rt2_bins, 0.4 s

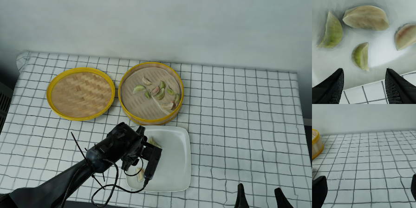R 180 -289 155, 96 1 -26, 0 -100 -6, 99. L 273 80 74, 4 -3 -100, -95 31 -5, 46. Camera 169 0 773, 38 4 -93, 9 -100 -1

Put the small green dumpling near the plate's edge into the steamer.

0 128 128 128 128 128 128 0 129 127 110 129 129 128 136
